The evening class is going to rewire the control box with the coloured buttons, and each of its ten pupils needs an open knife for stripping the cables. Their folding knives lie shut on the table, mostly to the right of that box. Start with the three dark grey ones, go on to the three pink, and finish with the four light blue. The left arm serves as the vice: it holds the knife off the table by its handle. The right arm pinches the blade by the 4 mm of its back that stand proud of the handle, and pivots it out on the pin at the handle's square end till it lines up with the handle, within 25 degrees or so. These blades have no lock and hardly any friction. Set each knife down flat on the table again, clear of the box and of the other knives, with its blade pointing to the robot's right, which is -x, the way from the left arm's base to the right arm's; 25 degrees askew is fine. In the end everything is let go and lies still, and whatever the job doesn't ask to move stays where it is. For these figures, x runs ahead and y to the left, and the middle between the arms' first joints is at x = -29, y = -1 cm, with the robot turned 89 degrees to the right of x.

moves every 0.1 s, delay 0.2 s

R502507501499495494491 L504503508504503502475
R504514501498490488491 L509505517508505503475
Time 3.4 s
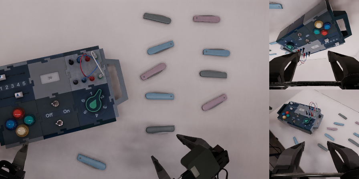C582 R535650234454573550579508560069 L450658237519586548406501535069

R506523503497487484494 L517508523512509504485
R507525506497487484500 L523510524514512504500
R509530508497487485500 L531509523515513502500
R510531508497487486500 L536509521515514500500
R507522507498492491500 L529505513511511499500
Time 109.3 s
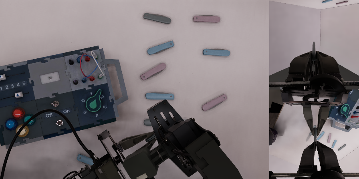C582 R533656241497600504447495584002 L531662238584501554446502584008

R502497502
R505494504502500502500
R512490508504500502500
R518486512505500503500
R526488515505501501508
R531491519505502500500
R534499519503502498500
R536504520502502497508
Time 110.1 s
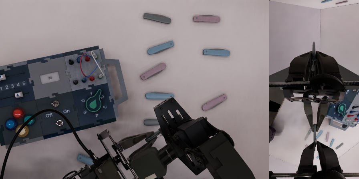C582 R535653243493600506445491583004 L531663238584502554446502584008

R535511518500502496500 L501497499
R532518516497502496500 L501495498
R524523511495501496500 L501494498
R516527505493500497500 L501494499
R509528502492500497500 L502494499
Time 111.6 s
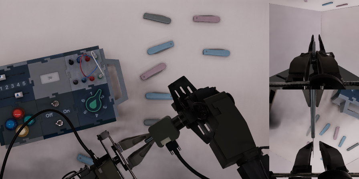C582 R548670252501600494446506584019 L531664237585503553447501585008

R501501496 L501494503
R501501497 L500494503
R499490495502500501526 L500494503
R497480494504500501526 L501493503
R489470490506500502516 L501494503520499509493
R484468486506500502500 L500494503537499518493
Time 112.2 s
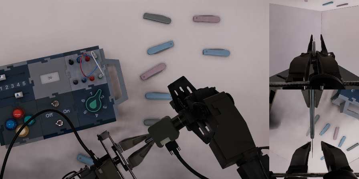C582 R548669252501600495446504584037 L531664237585503553447501585008

R487475488505500502500 L500494504532499516493
R486484486 L500494504532499516493
R484491486 L499495504534499517493
R482494485 L499495504533499517493
R486500487498499499500 L499494505531499516493
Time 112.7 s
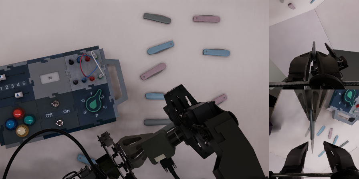C582 R541659248498600503447496584046 L531664236584502553455450574008

R491504490 L499494506529498514493
R495507493497500498500 L499494505526498512493
R497509493496501498500 L499494505522498510493
R499508494497500498500 L499494505515498507493
R499507495497500498500 L499494504519499509493
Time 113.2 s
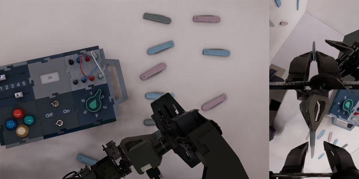C582 R535659244498600501446498584046 L531664237584502554475413542008

R500509495497500498500 L499495504526499513493
R501510495496500498500 L499493505531499515493
R501508496497500498500 L499493506524498511493
R502506496 L499493506512498504493
R502504497 L499494506503498499493
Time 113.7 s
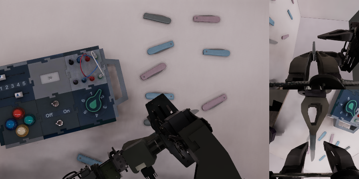C582 R534662243500600498446501584046 L531664237584501553497400507008

R503503497 L499494505
R503502497 L499494506
R503502497 L499494506
R503502497 L499494505
R503502497 L499495506
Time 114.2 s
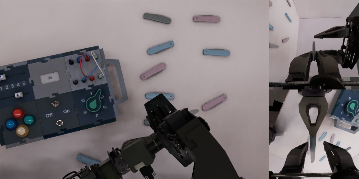C582 R534663243501600498446502584046 L531664237584501554500400500008

R503502497 L499494505
R502502497 L499495506
R503502497 L499495506
R502501497 L499495505
R502502498 L499494505
R502502497 L499495506
R502502497 L499494505
R502502497 L499495506
R502501498 L499494506
R502502497 L499494505
R502502497 L499495505
R502502497 L499496506
R502502497 L499495505
R502501498 L499495506
R502501498 L499494506
R502501498 L499494506
R503502497 L499494506
R502502497 L499495505
R502504496500500500488 L499495506
R503505493500501501488 L499496506
R503505493501501502493 L499495506
R503503493 L499495506
R502502495501501501465 L499494506
R502500497501501501465 L499495505
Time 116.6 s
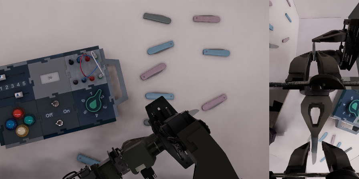C582 R534665242500600498446502584035 L531664237584500554500400500008

R502500497501500500479 L500495504
R502500498500500500482 L500495503
R502500498500500500482 L500495503
R501500498500500500482 L500496503
R501500498 L500496503
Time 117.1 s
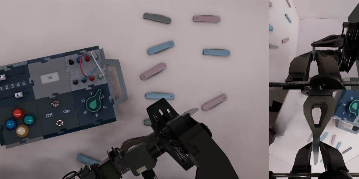C582 R535665241499600499446500584020 L530664237584500554500400501008

R501500498 L500496503
R501499498 L500496503
R502500498 L500496503
R501500498 L500495503
R502499498 L500495503
R502500498 L500496503
R502500498 L500495503
R502500498 L500496503
R502500498 L500496503
R501500498 L500496503
R501500498 L500496503
R501500498 L500497503
R501500498 L500496502
R501499498 L500496502
R501500498 L500496502
R501500498 L500496502
R501500498 L500496502
R501500498 L500497502
R501500498 L500496502
R501500498 L500496502
R501501498 L500497501
L499498502
R500501498 L499498502
R500501498 L499498502
R501501499 L500497502500500499523
R501501499 L499498502501499500523
L500498501501500500517
R501501499
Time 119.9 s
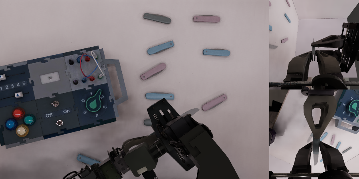C582 R535664241499600499446500584020 L531663237584499554498400501020

hold
hold
L500503499
R508501505 L499502500501500501515
R516502509 L499503500500500501515
R524503514 L487504492500500501508
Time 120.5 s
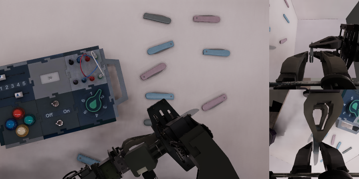C582 R535665241499600499446500584020 L531662238584498555498400500032

R528505517 L474506485
R528507518 L465509480
R531510519500505500490 L475506485
R533511522500508500490 L486504492
R535512524500510500490 L494505496
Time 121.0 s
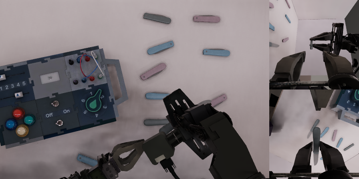C582 R545666247499600499446500584020 L524663234584498555497400500044

R524508517500507500490 L496505497
R523508518501507500490 L497505497
R525511521501507500490 L496505498
R533514526501509500490 L497505498
R524509520501507500490 L497505497
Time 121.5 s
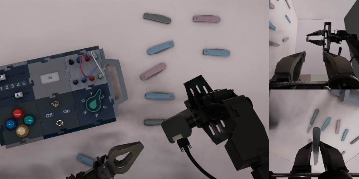C582 R556671255499600499456501590020 L522663233584497555497400500044

R523510518501507500490 L497505497
R525513521501507500490 L497505498
R532516524501509500490 L497506498
R524510518501507500490 L497505497
R522513518501507500490 L497505498
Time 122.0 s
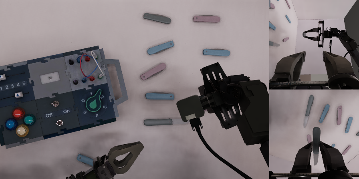C582 R567677263499600499467501594020 L522663233584497555497400500044

R524517520501507500490 L497505498
R530522523501509500490 L497505498
R522513517501507500490 L497505497
R520516516501507500490 L497505497
R519522516501508500490 L497504498
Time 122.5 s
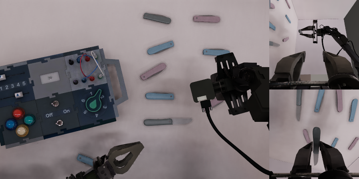C582 R578685271499600498478501597020 L522663233584497555497400500044

R525528519501510499490 L498504498
R519518514501508499490 L498504498
R515520513502508499490 L498504499
R512523511501508500490 L498504499
R513524511502509500490 L498504498
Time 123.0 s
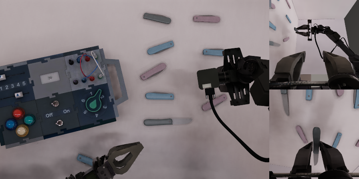C582 R585695276499600498488502599020 L522663232584498555497400500044

R510514508502507499490 L498504498
R507511508502504499490 L498504498
R505511506 L497504498
R505512506 L497504498
R505510505 L498504499
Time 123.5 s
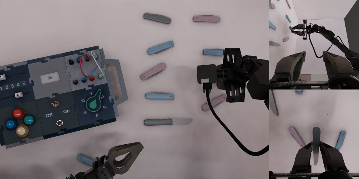C582 R588704279499600498496502600020 L522663232584498555497400500044

R505507505 L498503498
R504506505 L498504498
R504506505 L498503499
R504506505 L498504498
R505505504 L498504498
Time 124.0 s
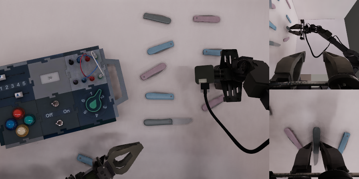C582 R588709279499600498496502600020 L522663232584498555497400500044

R504502504 L498504499
R503499504 L498504499
R503498504 L498503498
R503497504 L498504499
R503497505 L498504499
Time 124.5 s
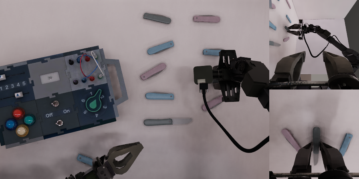C582 R588711279499600498496501600020 L522663232584498555497400500044

R504497504 L498503499
R503498504 L498503499
R503498503 L498504499
R502498503 L498503498
R502498503 L498504499
R502499502 L498504499
R502499502 L498504499
R502499502 L498504498
R502499502 L498504498
R502499502 L498504499
R502499502 L498503499
R502499502 L498503499
R502498502 L498503499
R502498503 L498503499
R502498503 L498503498
R502498503 L498503499
R502499502 L499502499
R502498503 L499502500
R502498502 L499502500
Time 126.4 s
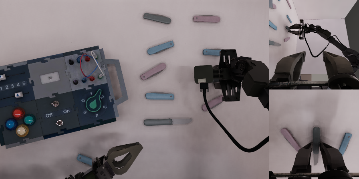C582 R589711280499600499496501600020 L522663232584498555498400500044

R501499502 L499502499
L499502499
R501500501500500500518 L499502499
R501499501500500500518 L499502499
R501499500500500500515 L499502500
L499502500
L499502499
